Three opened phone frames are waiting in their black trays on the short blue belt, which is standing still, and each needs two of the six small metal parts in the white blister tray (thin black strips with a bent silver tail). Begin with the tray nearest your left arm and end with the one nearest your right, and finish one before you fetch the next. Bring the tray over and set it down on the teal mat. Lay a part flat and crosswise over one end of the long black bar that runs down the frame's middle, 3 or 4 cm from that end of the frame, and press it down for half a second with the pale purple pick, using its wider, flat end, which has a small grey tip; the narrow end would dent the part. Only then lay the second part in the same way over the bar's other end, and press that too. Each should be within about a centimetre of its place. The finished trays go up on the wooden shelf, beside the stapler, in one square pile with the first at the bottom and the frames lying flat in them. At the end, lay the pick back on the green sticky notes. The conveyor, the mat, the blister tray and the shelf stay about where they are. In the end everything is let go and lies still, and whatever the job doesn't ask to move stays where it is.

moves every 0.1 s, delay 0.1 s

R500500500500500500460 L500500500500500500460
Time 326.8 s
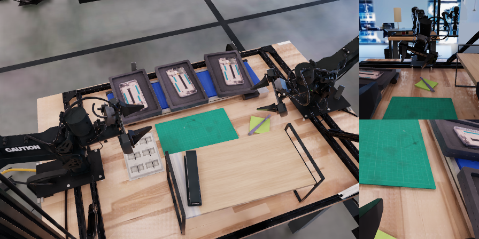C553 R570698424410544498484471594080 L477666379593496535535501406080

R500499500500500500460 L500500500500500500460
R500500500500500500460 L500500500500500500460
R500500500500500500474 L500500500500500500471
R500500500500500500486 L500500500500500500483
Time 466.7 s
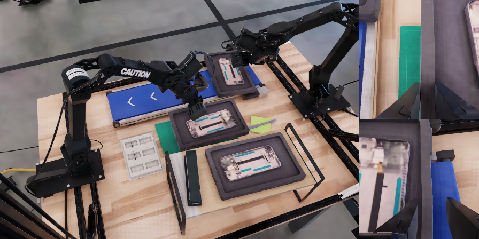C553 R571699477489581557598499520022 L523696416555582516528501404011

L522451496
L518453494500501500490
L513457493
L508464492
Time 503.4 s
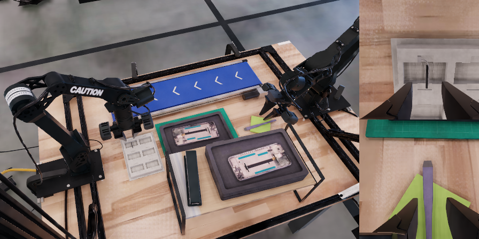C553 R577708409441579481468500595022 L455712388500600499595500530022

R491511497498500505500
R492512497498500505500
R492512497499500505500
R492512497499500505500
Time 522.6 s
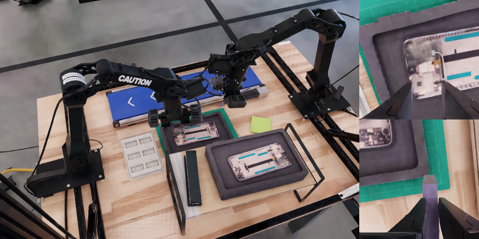C553 R544701423485599498485500599009 L497704394511599509599489502022

L460490490515529499500
L459495490515529500500
L460499491515527501500
L464503493514524501500
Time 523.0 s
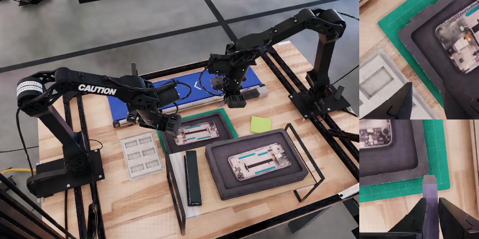C553 R544701423485599498485500599009 L481700390519596522591491461022

L470506495513521501500
L477506496510516501500
L486504498506509501500
L495501500502503500500
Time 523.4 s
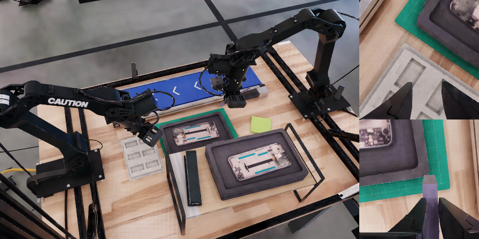C553 R544701423485599498485500599009 L470701388525592530578499437022

hold
hold
hold
hold
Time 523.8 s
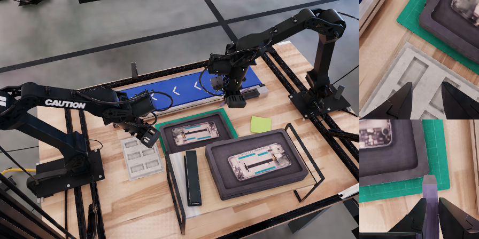C553 R544701423485599498485500599009 L470701388526592530577499436022

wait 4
R497499499
R489498495500499500492
R478497488
R468496482500498501492
R462497477500497502492
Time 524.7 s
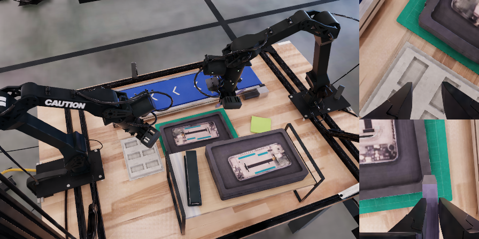C553 R537701420485599498484500599009 L470701388526592530577499436022

R459499472499496503492
R459501469499497502492
R461504468499497502492
R465506469500497502492
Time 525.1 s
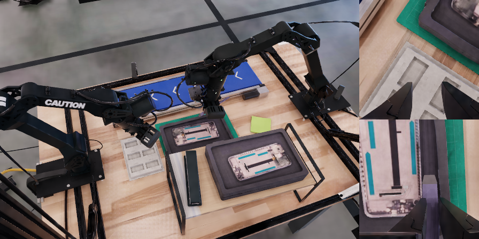C553 R521701409482598496479500598009 L470701388526592530577499436022

R471508470500497502492
R477508474
R483507480499499501492
R490504488
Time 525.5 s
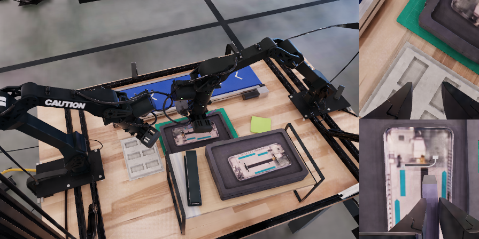C553 R511705398481598495476500597009 L470701388526592530577499436022

R496502495
hold
hold
hold
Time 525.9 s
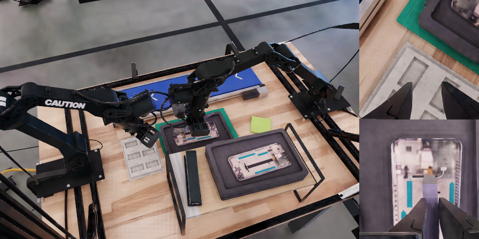C553 R509706396480598495476500597009 L470701388526592530577499436022

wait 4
R500502500
R500504500
R501505499
R500505501
R499504500500500499492
R499503500
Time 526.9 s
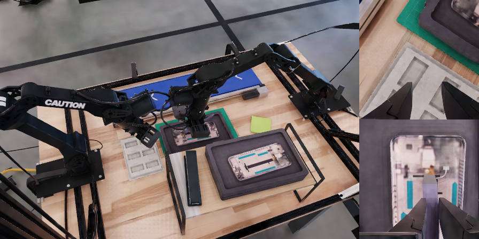C553 R509708396481598495476500597009 L470701388526592530577499436022

R499502500
R499503500
R499503501
R499504501
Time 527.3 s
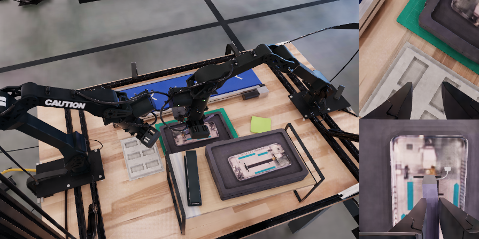C553 R509709396481598495476500597009 L470701388526592530577499436022

R500504500
R499502500
R500503500
R500503500
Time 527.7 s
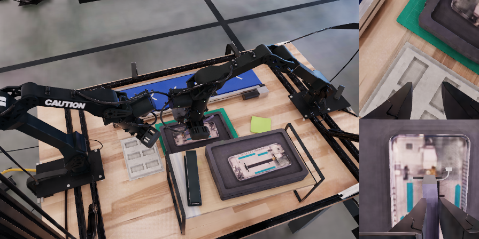C553 R509710396481598495476500597009 L470701388526592530577499436022

R500503500
R500502501
R500502500
hold
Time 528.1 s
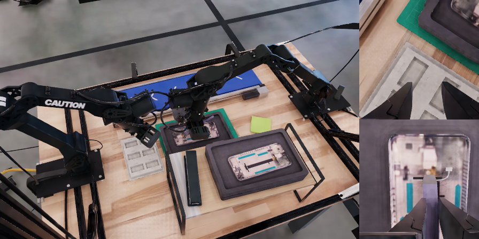C553 R509710396481598495476500597009 L470701388526592530577499436022

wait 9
R500497500
R500492500
R500488500
R500484501
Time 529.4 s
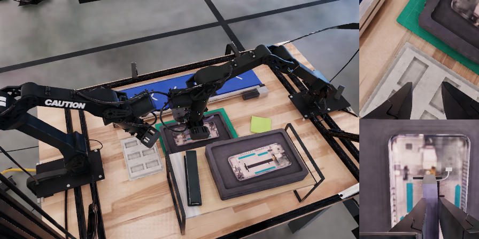C553 R509710396482598495476500597009 L470701388526592530577499436022

R500487501
R499492500
R500496500
R500497500
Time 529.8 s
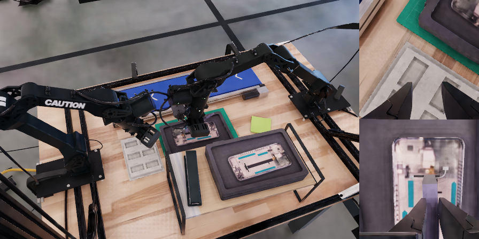C553 R509706396482598495476500597009 L470701388526592530577499436022

R500498500
R499498501
R499497501
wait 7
R501499500
R503498499
R506494499500499501492
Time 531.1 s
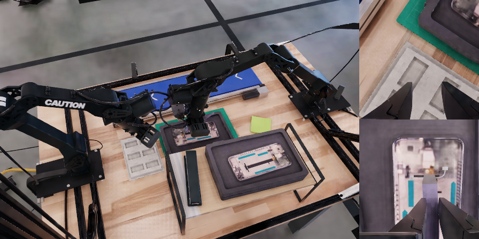C553 R509705396481598495476500597009 L470701388526592530577499436022

R509490499500499503492
R512487499500499504492
R516485499499500504492
R519484500499500504492
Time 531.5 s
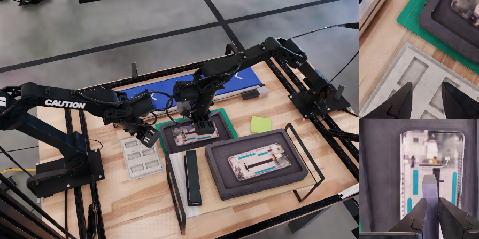C553 R513701395478597494474500597009 L470701388526592530577499436022

R523483499499499505492
R526483500499498506492
R530485502499499506492
R533487504499499506492
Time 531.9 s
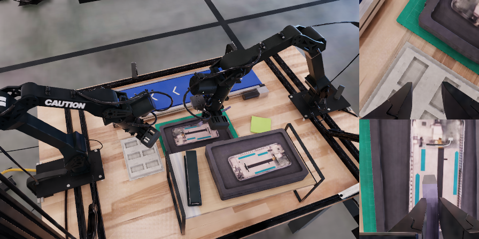C553 R522694395471595493473499596009 L470701388526592530577499436022

R536490504499499506492
R538493506499499506492
R539496508498499506492
R541500509498499506492
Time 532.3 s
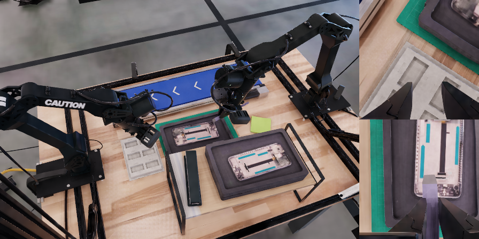C553 R537690397463592490471498596009 L470701388526592530577499436022

R541504510498499507492
R541508510498499507492
R539511511498499506492
R537514511498499506492
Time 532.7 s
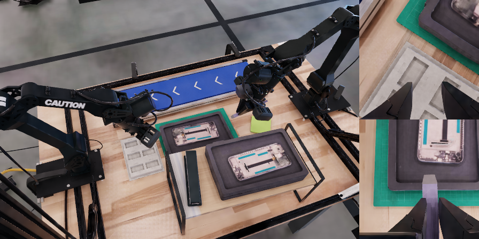C553 R553691401455588487470498595009 L470701388526592530577499436022

R535516512498499506492
R533518511498499505492
R529518510498499505492
R525519509498499504492
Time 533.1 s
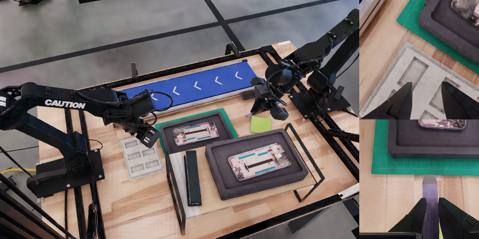C553 R567697406448584484468499595009 L470701388526592530577499436022

R521518508498500504492
R518516507498500503492
R515514505499500503492
R510510504
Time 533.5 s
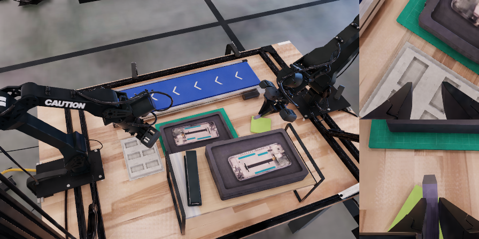C553 R576704409444581482467499595009 L470701388526592530577499436022

R505506503
R502502501
hold
hold
